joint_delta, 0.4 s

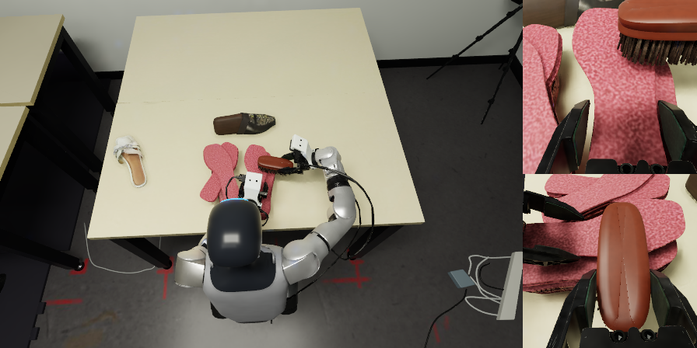R joints -70 -60 49 37 52 8 75, 352 -126 137, 19 84 -51, 97 -24 -3, 43. L joints -42 1 -32 -27 -61 66 78, 309 -36 96, 87 -17 -47, -22 -97 -5, 59. Camera -139 -43 1031, 46 -1 -89, -5 -100 -1

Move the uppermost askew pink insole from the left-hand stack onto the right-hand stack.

R488511514497500490502457 L488464452539518464554486
